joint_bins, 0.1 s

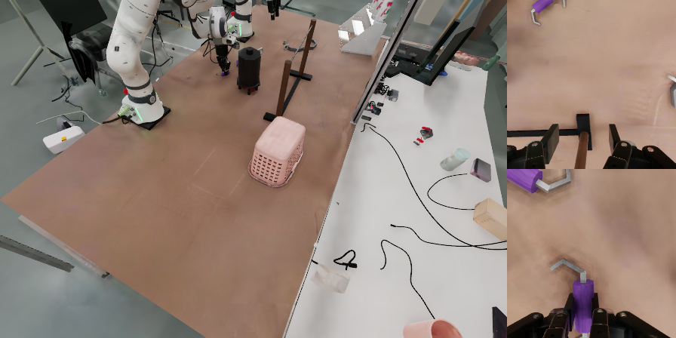R joints 37 36 39 -121 -49 136 51, 146 -3 24, 16 -9 -98, 86 -47 18, 22. L joints -42 -31 0 -153 10 131 133, 332 279 292, 20 -3 -98, -1 100 -3, 58. Camera 861 -1149 871, -22 54 -81, 89 44 6

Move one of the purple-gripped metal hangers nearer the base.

128 129 128 129 128 127 127 106 128 128 128 128 128 128 128 167
